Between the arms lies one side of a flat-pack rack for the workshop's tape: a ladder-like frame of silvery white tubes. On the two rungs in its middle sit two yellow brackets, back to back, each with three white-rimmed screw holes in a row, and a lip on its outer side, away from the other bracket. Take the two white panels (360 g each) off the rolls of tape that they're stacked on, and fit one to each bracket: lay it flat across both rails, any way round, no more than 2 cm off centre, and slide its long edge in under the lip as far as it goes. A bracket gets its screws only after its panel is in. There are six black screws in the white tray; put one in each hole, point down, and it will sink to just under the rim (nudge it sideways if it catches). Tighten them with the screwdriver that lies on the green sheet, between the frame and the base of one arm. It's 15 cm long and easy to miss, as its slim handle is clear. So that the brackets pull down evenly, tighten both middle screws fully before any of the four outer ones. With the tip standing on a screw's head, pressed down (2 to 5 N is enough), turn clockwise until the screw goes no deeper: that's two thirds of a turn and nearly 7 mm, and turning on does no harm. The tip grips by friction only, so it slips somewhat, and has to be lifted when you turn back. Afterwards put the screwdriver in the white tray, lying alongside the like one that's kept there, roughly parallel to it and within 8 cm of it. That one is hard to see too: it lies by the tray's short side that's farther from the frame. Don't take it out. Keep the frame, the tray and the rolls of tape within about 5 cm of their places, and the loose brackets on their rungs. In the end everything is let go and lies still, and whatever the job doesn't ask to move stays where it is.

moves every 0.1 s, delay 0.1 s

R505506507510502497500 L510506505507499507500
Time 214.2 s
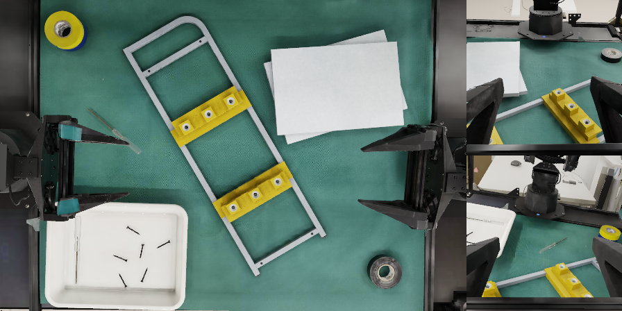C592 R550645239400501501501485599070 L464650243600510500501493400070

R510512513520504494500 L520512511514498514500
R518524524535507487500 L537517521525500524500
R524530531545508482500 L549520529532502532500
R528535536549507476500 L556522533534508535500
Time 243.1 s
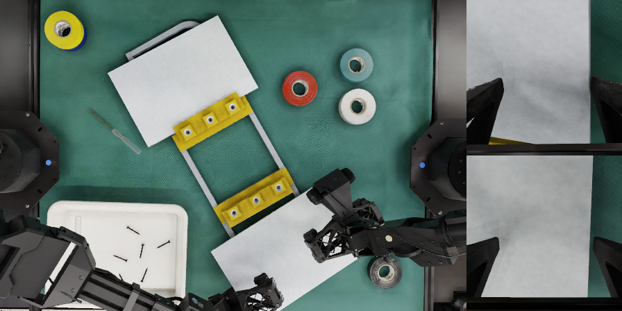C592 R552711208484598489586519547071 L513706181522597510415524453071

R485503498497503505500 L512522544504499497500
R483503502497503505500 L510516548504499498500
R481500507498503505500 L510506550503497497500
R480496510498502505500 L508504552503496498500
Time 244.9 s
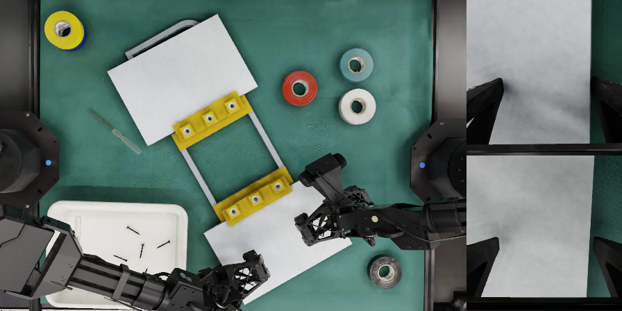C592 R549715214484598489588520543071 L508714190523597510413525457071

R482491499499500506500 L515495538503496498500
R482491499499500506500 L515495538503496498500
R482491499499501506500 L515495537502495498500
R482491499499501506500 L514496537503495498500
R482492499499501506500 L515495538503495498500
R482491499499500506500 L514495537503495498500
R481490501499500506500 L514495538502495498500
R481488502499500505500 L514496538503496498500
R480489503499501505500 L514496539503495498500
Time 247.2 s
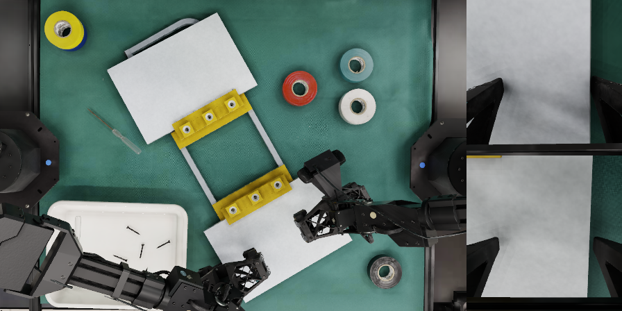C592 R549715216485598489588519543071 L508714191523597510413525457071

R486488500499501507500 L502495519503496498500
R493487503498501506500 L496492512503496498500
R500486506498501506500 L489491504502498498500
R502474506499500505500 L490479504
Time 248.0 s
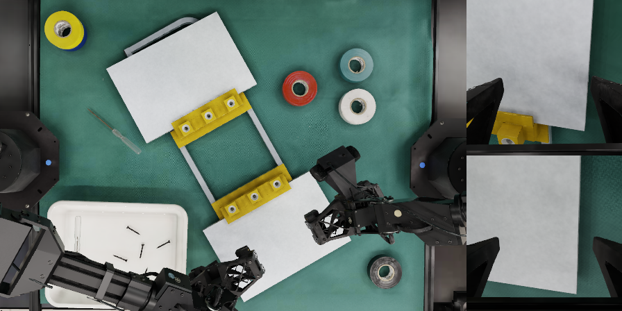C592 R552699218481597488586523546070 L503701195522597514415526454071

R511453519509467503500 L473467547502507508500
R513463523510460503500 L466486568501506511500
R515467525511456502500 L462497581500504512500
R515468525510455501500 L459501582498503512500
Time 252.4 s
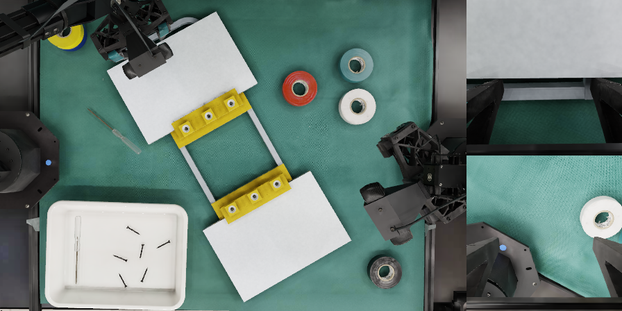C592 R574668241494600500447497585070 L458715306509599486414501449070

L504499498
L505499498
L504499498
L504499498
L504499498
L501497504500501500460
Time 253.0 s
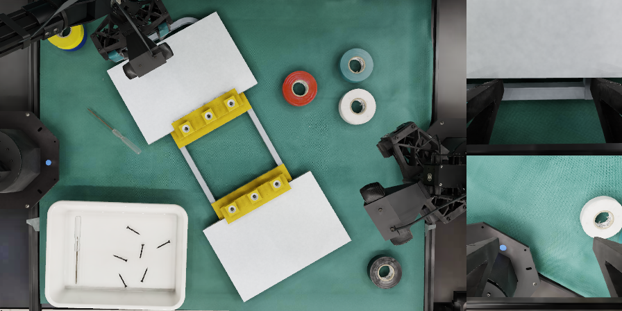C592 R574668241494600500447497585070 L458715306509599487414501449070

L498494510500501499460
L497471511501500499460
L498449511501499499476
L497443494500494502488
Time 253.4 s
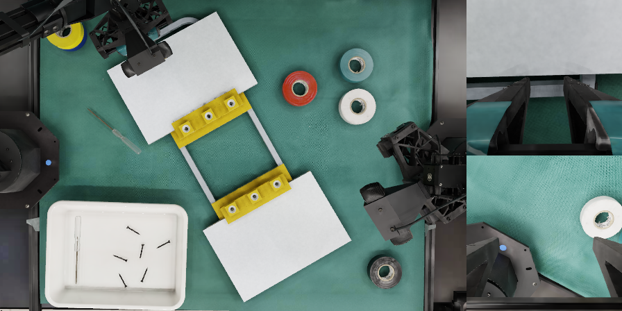C592 R574668241494600500447497585070 L457711306508598484413499450022

L496449477499489504500
L495469450498485509500
L494485428496482513500
L491494416497484516500
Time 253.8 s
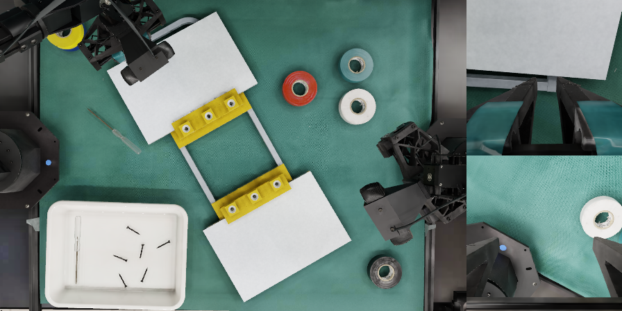C592 R574668241494600500447497585070 L456698291500598481426487434015

L490497415499486516500
L489498416503489516500
L489499417505492516500
L489500417508496515500
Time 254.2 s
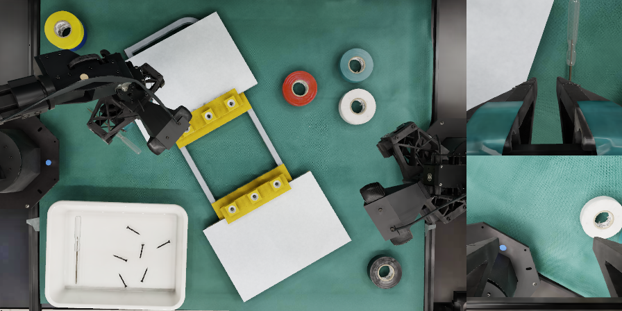C592 R574668241494600500447497585070 L453698263484597480442475423015

L489500417511498514500
L490500418514499511500
L491500419515500508500
L494501419516499504500
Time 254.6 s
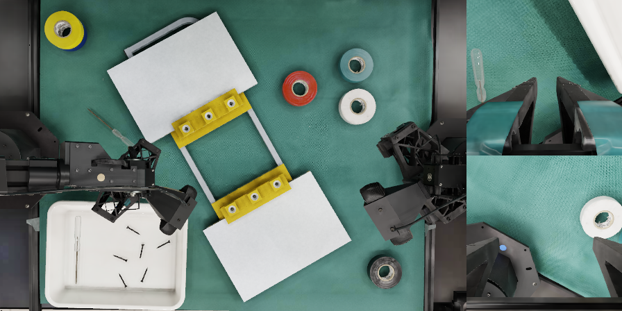C592 R574668241494600500447497585070 L448698232468594493451477416015

L497501418516497501500
L498503420516494498500
L499505422514492495500
L501521445509494495500
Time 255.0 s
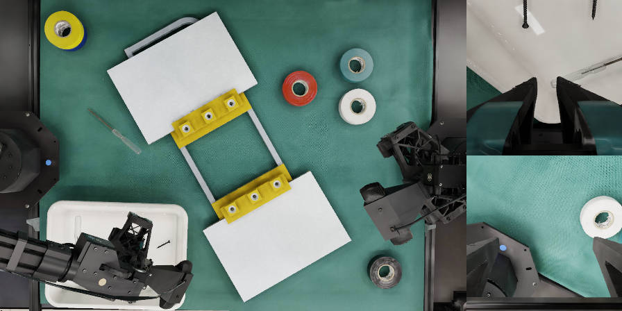C592 R574668241494600500447497585070 L445699202465593510457494410015

L503535466505497496500
L508538486502498497500
L509533495
L508519499
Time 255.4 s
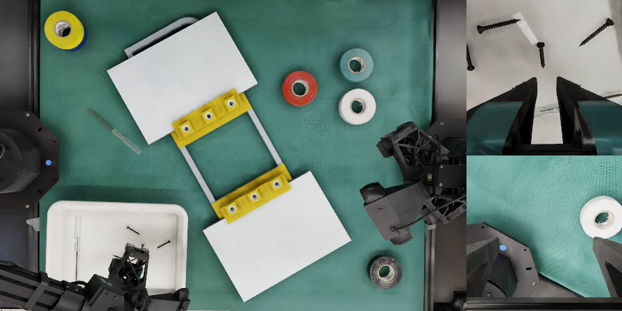C592 R574668241494600500447497585070 L443711190467593516461502408015

L505508501
L503502503
L503500504
L503499504
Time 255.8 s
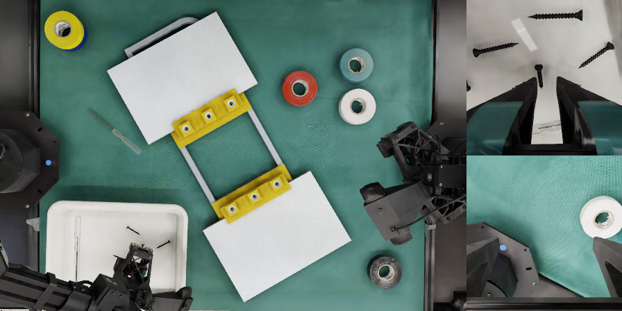C592 R574668241494600500447497585070 L444714189468594515461502408015

L502500504
L502500502
L502500502
L502500502
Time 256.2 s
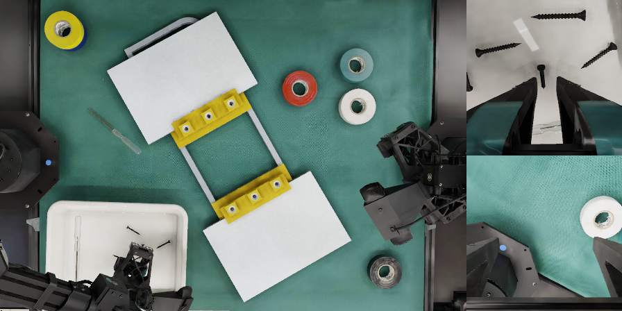C592 R574668241494600500447497585070 L444714189468594516461502408015

hold
hold
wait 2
L499502501
L498505501501498500500
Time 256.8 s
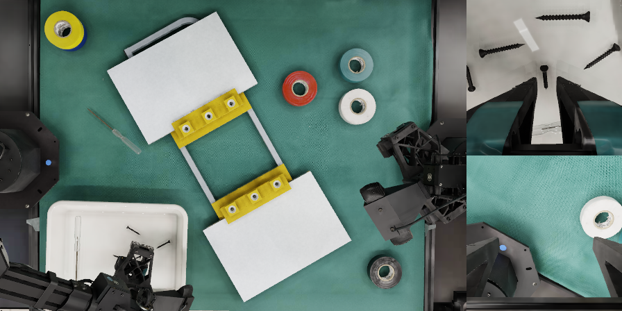C592 R574668241494600500447497585070 L445714190468594516461502408015

L497505501
L498505502
L498506502
L498507501
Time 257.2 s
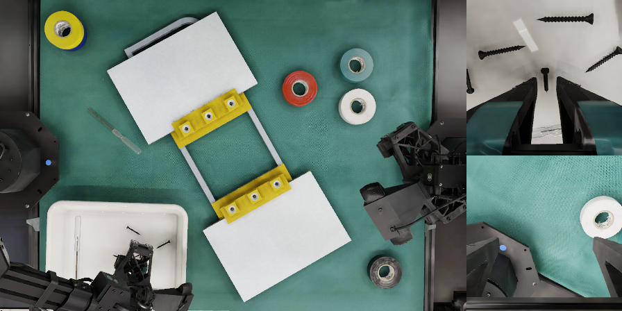C592 R574668241494600500447497585070 L444715190469594516462503408015

L499507501
L499505501
L499503500
L500500500
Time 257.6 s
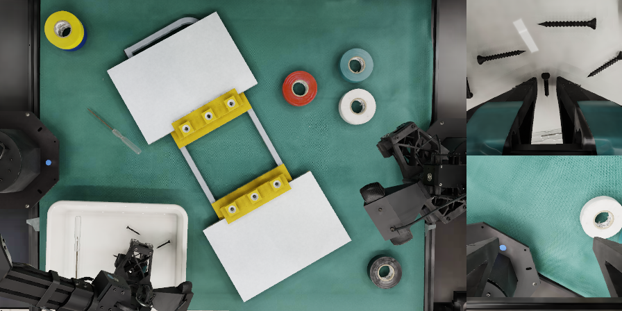C592 R574668241494600500447497585070 L444717190468594516462503407015

hold
L500499500
L500498499
L501497499
L501498499
L501498498
L502498498
L501499498
L502498498499500499485
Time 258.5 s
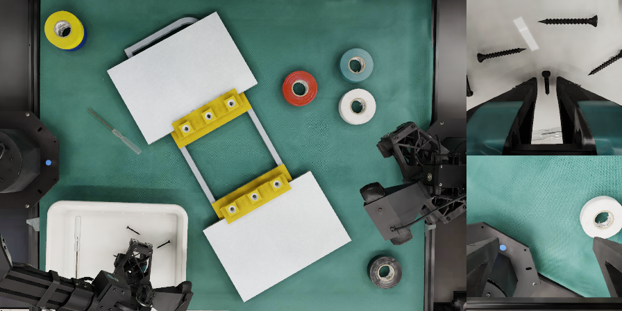C592 R574668241494600500447497585070 L444716191468593516462503407015

L502498498499500499485
L502498498
L501499499
L501499499
L501498499
hold
L502499498
L501488499
L500477500
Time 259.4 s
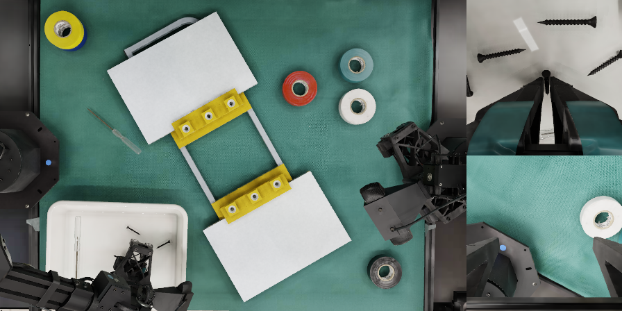C592 R574668241494600500447497585070 L444716190468593516462503407004

L501459502499499498497
L503447505498498496497
L516456527489492482497
L527471550481485469497
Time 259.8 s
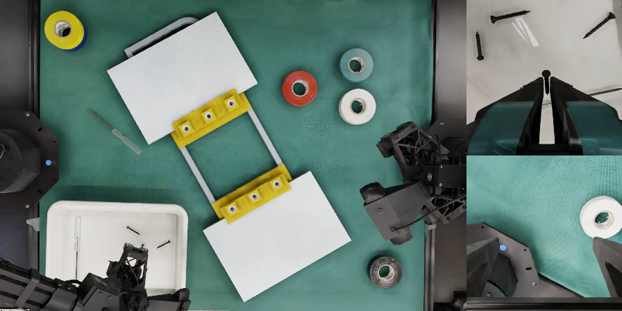C592 R574668241494600500447497585070 L445701192475596511465501406004

L536486570480479457497
L538494579482477451497
L537497580488478450497
L537498582494478452497
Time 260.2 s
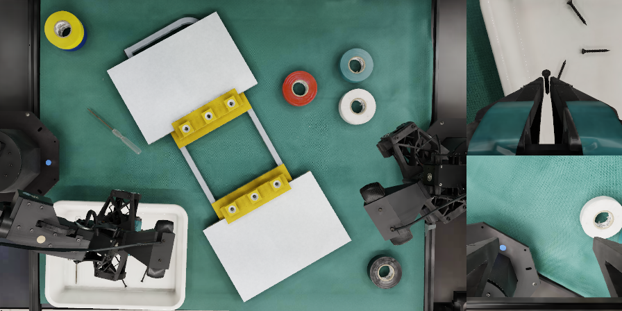C592 R574668241494600500447497585070 L460696218533594487490490401004

L535498582500479457497
L535498582504479460497
L534499582509481465497
L533500581511482469497
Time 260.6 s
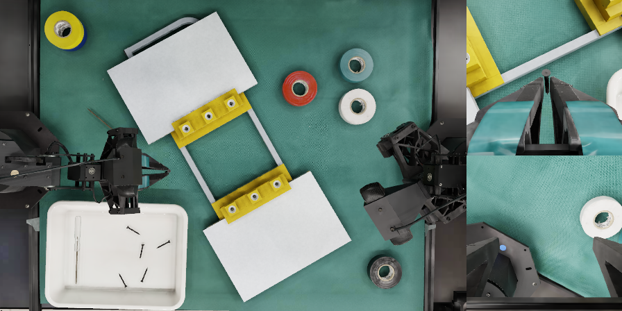C592 R574668241494600500447497585070 L473694243574567501509491401004

L532508571511485476497
L532514560510488480497
L528520536506494489497
L524521518503498495497
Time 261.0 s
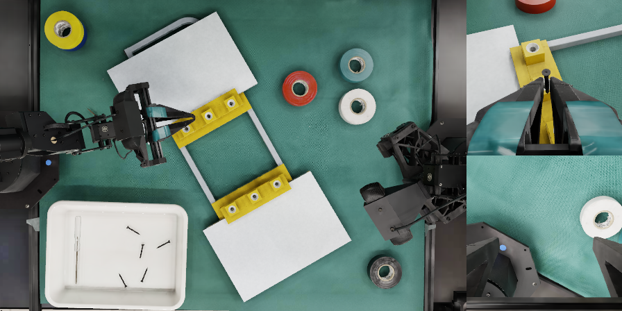C592 R574668241494600500447497585070 L485696267589541522526497403004

L513517504
L505510500
L501506500
L500506500
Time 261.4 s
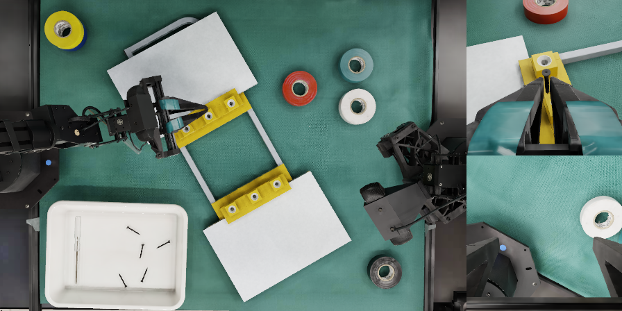C592 R574668241494600500447497585070 L490699270590537524527498404004

L499505500
L499506499
L499504500
L499503499
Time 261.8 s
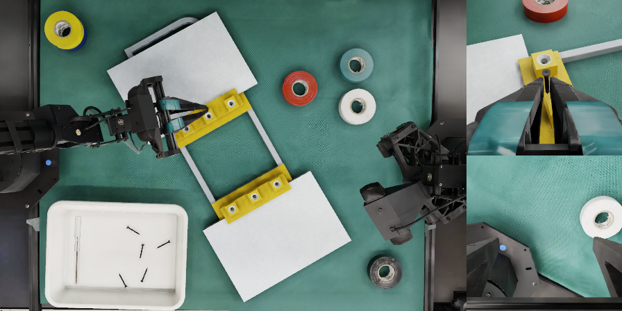C592 R574668241494600500447497585070 L490700270589538524527498404004

hold
L499502499
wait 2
L506502502
L512503503
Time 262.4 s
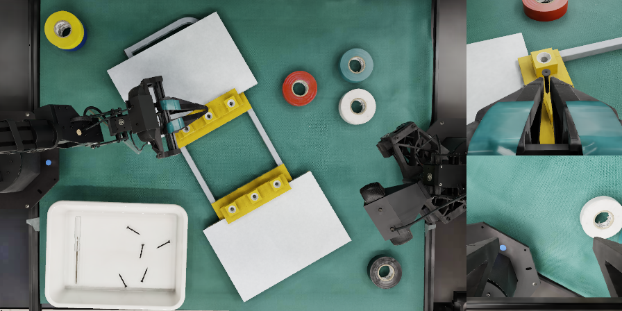C592 R574668241494600500447497585070 L490701270589538524526498404004

L524503507
L532503510500499501497
L529505510
L523508507
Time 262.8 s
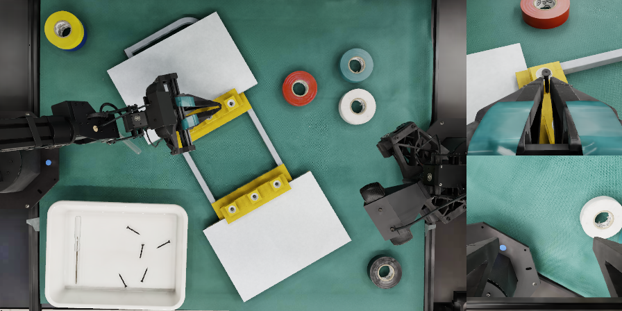C592 R574668241494600500447497585070 L498703272589539524527499404004

L513507504
L507506502
L504501501
L504497501
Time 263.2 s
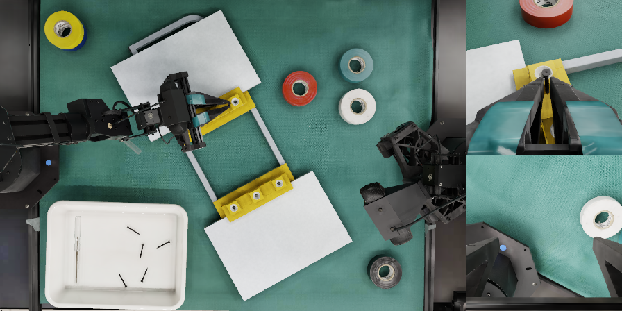C592 R574668241494600500447497585070 L501706273588540524527499404004

L504495501
L504495502
L504496501
L504496501
L504495501
L503496500
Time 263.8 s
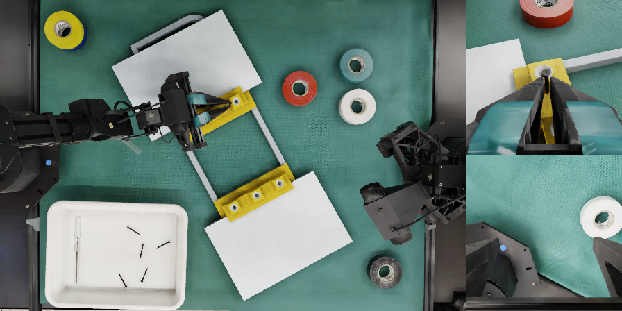C592 R574668241494600500447497585070 L502706274588540524527499404004

L501497501
hold
hold
hold
L501498500
L501498500
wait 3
L501498500
L501498500
hold
L497497499
L495495497
L494487497
L493482498
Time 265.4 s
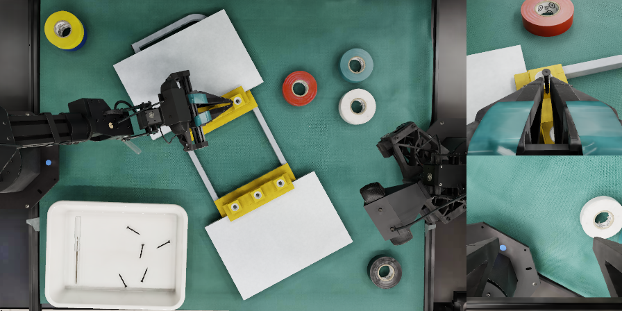C592 R574668241494600500447497585070 L503704274589538525527499404004

L495489499
L497499499
L497505499
L497504499
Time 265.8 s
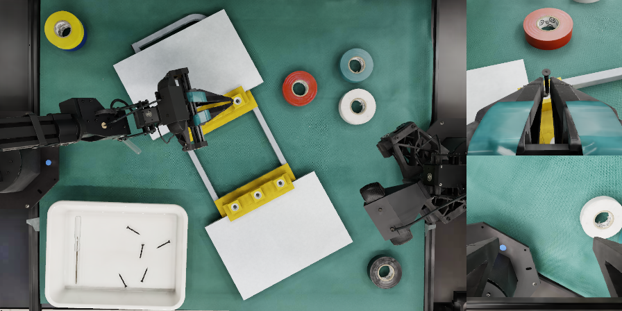C592 R574668241494600500447497585070 L502699274589538525527499404004

L498503499
L498503499
L498503499
L498503499
L498502499
L498502499
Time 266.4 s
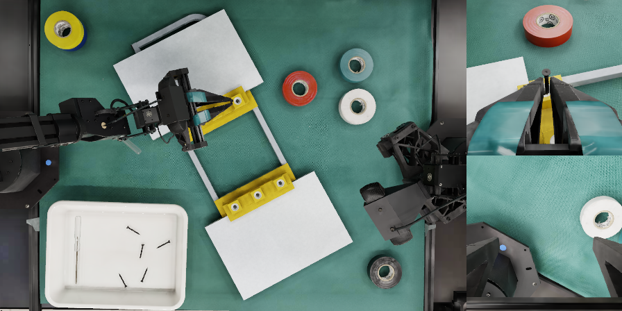C592 R574668241494600500447497585070 L502699274589539525527499404004

L498502499
L498502499
L499502499
L499502499
L499502500
hold
L499502500
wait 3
L504503502500500499497
L508504504
L508505503
L508506504
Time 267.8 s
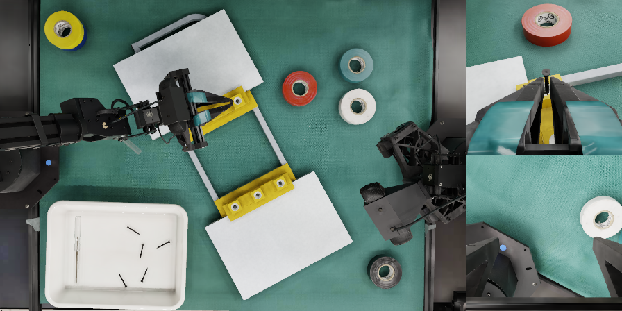C592 R574668241494600500447497585070 L503700274589539524527499404004

L507507505
L507508505
L507508505
L506509505
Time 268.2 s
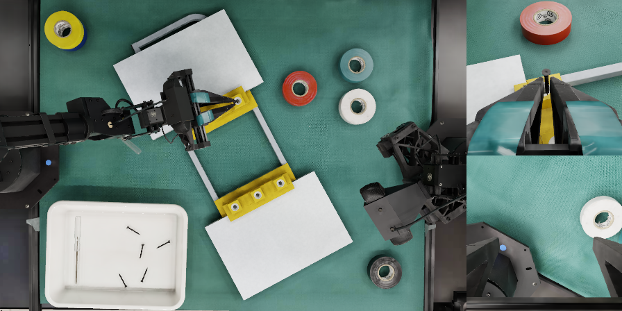C592 R574668241494600500447497585070 L504702274589539524526499404004

L505509504
L503508504
L502506503
L502504502
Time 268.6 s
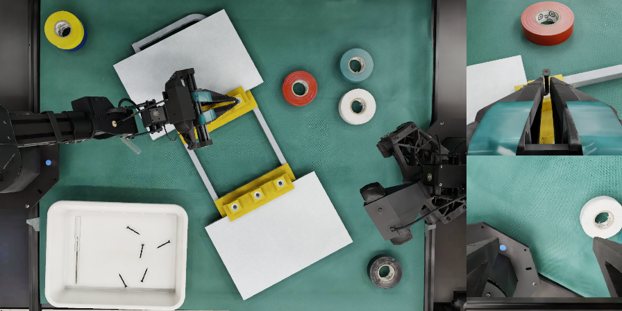C592 R574668241494600500447497585070 L505703275589537524527499404004

L502505502
L501505502
L502502501
L502501501
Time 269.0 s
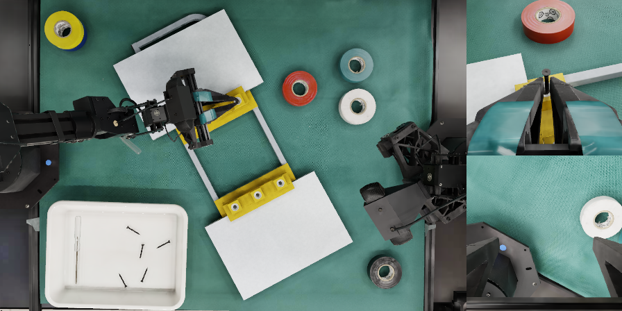C592 R574668241494600500447497585070 L505704275589538525527499404004

hold
hold
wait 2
L500499501500499499514
L500500501500499500511
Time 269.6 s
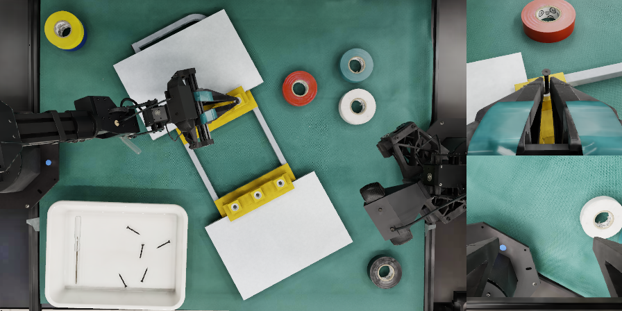C592 R574668241494600500447497585070 L505705275589538525527499404006

L501498500500500500507
hold
hold
hold
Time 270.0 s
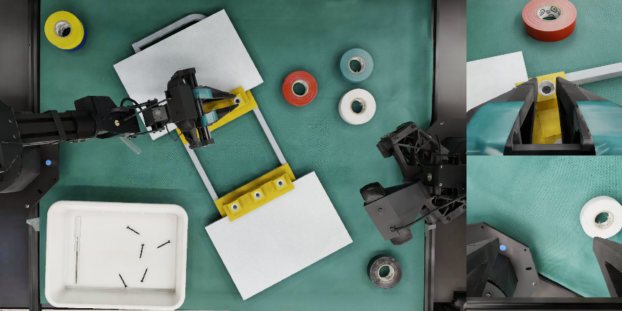C592 R574668241494600500447497585070 L505705275589539525528499404014

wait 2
L495492499
L491484498
L480481485512508506500
L469484475523515514500
L463492460535526521500
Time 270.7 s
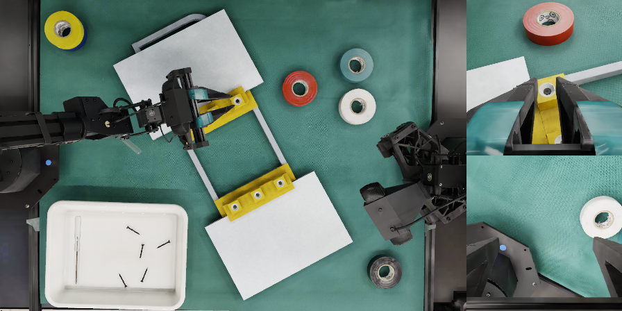C592 R574668241494600500447497585070 L500699273588541523519514403014

L460499452542534525500
L459505449545540524500
L459507450545543523500
L458508452544545520500
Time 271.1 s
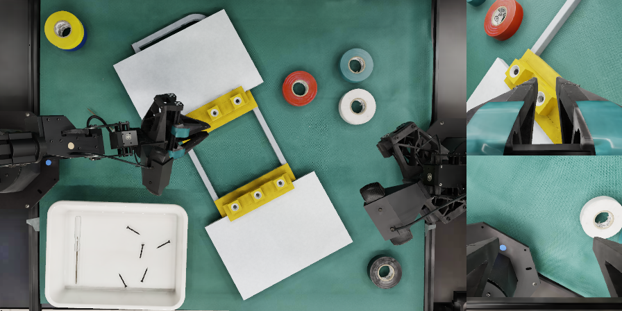C592 R574668241494600500447497585070 L490696259583554511473558423014

L458508452543547518500
L459509454542549516500
L459509455540550514500
L460509456539552512500
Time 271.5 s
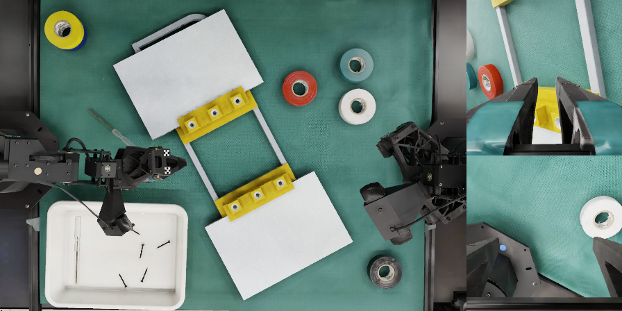C592 R574668241494600500447497585070 L477695240573569495432573504014

L460509457539554511500
L461510458536556510500
L461510460533555510500
L463509460531555509500
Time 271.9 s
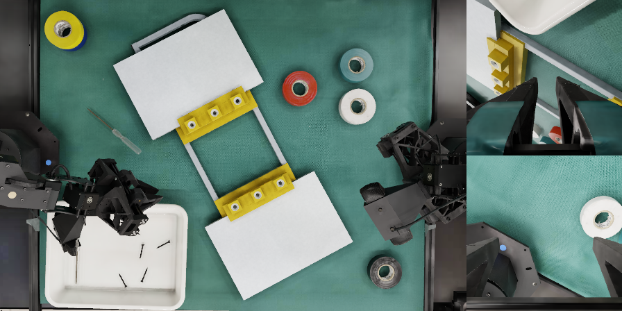C592 R574668241494600500447497585070 L466696226560579485452550572014

L465507460531557508500
L469507463528556507500
L470509465526554507500
L478526475519539506500
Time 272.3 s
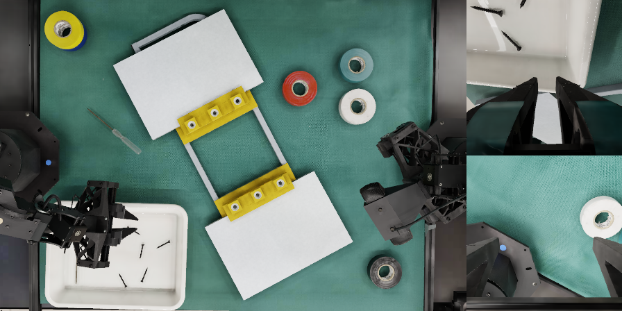C592 R574668241494600500447497585070 L455697211541589480515515598014

L485541484513525505500
L492544494507512503500
L493543501504505503500
L492531504503502503500
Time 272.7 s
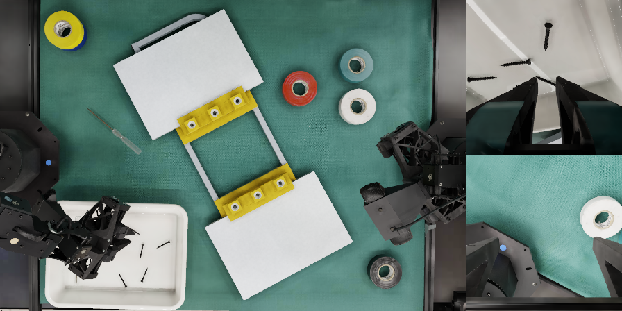C592 R574668241494600500447497585070 L452707204533592481543503590014

L493519504502500503500
L492511505502500503500
L491510505502500504500
L492509505502500503500
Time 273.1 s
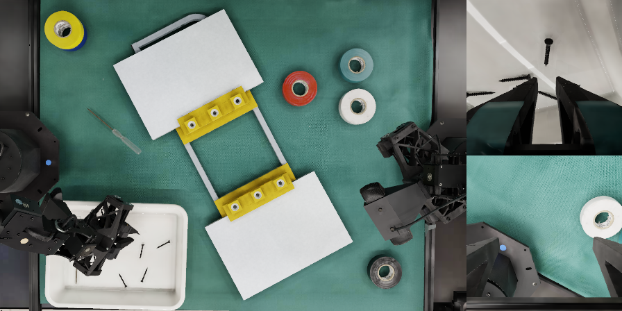C592 R574668241494600500447497585070 L452711204533592481544503590014

L492510505503500503500
L493508504502500503500
L495505502
L498502501
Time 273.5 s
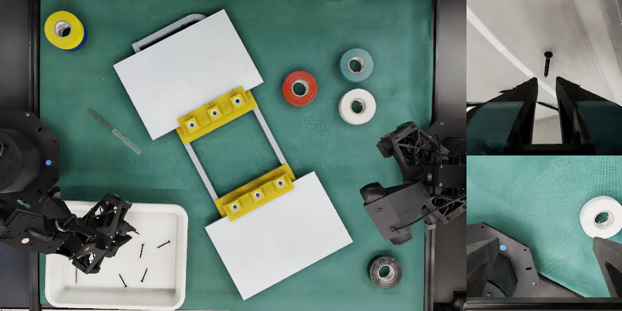C592 R574668241494600500447497585070 L450713205531593482544503590014

hold
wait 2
L499503501
L500506501
L500507501501501500500
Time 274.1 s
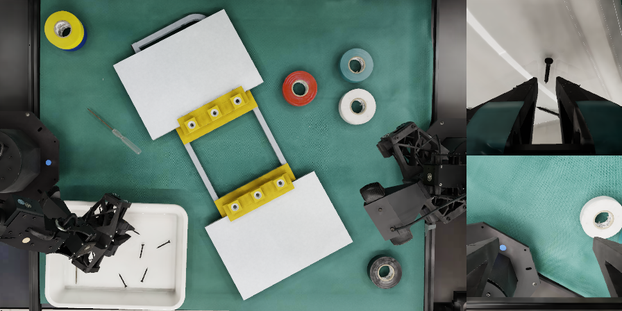C592 R574668241494600500447497585070 L450714205530594483544503590014

L500507501
L500507501
L500507501
L501506500
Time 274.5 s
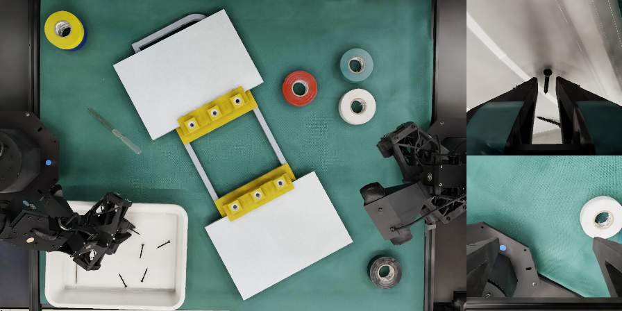C592 R574668241494600500447497585070 L449716205530594483545502589014

L500500500
L500500500
L499500500
hold
L500499501500500500486
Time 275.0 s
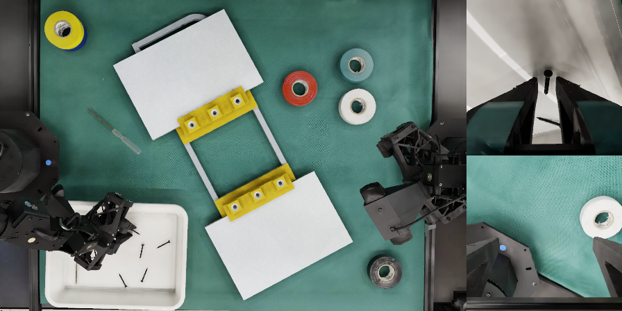C592 R574668241494600500447497585070 L450717205531594483545502589014

L500500501500500500486
hold
hold
hold
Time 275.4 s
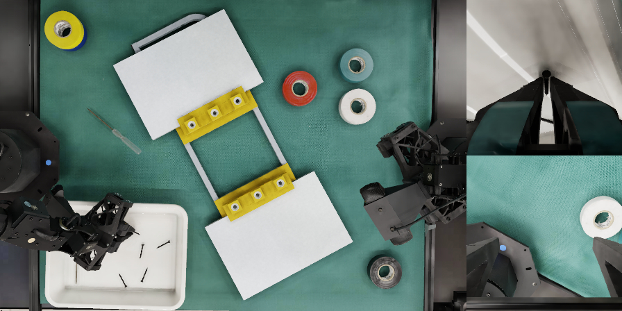C592 R574668241494600500447497585070 L450717205531594483545502589005

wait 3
L500489501
L501478500
L504462500498497499497
L509449497496494498497
L520454501489479497497
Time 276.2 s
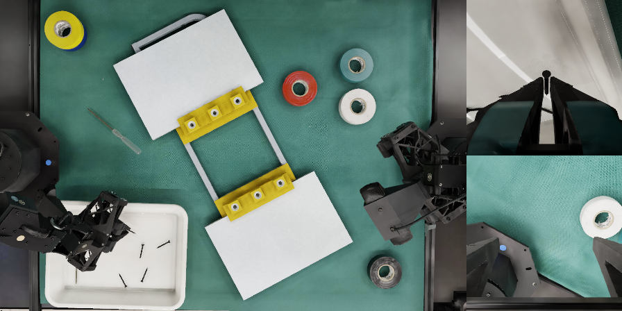C592 R574668241494600500447497585070 L449707207530594484541503591005

L527465504482466496497
L537477509475453495497
L543483510471447494497
L546486511467445493497
